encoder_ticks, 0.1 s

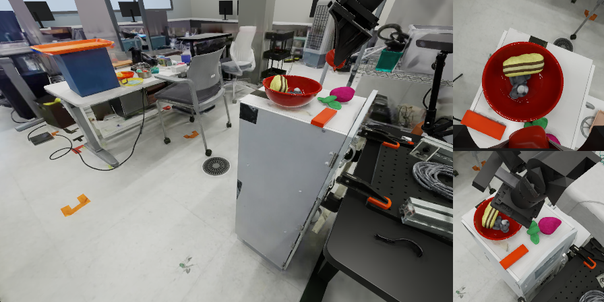R joints 1 126 140 -75 -5 -22, 482 4 124, 48 10 -87, 38 -92 10, 45. Camera 361 544 226, 52 -58 -63, -75 -67 -1
2055,3480,3640,1196,1987,1800,45

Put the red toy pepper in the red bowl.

2048,3519,3645,1306,1921,1698,0
